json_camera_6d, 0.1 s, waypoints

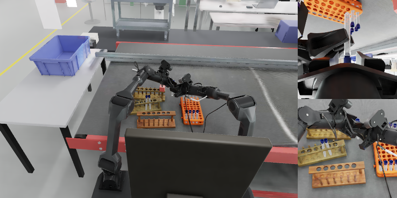R 150 -67 1240, -74 -13 66, -63 48 -61, 12. L 141 -100 1215, 74 18 65, -47 -55 69, 35. Camera 927, 0 -78 -63
{"right": {"position": [0.150, -0.067, 1.240], "rotation": [0.240, 0.866, 0.438, -0.631, 0.482, -0.608], "gripper": 0.012}, "left": {"position": [0.141, -0.100, 1.215], "rotation": [-0.481, 0.814, 0.325, -0.473, -0.553, 0.685], "gripper": 0.035}}

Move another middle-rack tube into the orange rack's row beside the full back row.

{"right": {"position": [0.150, -0.067, 1.240], "rotation": [0.236, 0.867, 0.440, -0.631, 0.481, -0.609], "gripper": 0.005}, "left": {"position": [0.125, -0.098, 1.207], "rotation": [-0.482, 0.814, 0.322, -0.475, -0.553, 0.685], "gripper": 0.036}}
